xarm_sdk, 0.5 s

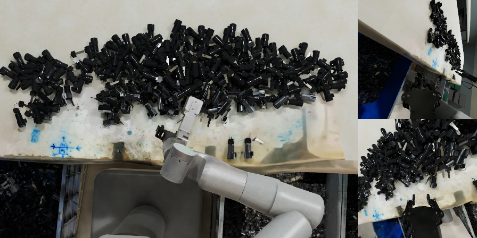R 362 -112 69, 35 11 -93, -35 -90 -24, 41. L 199 377 43, 53 -46 -71, 35 -65 68, 18. Camera 299 -151 1292, 8 1 -100, 2 -100 -1
right.set_servo_cartesian([361.9, -112.3, 69.1, -165.7, -16.2, -25.5])
right.set_gripper_position(499)
left.set_servo_cartesian([199.4, 377.0, 42.9, 136.6, -10.6, 38.5])
left.set_gripper_position(223)

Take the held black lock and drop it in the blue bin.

right.set_servo_cartesian([365.6, -128.2, 67.1, -170.1, -17.5, -25.6])
right.set_gripper_position(511)
left.set_servo_cartesian([178.9, 392.0, -13.9, 141.2, -9.7, 39.9])
left.set_gripper_position(0)
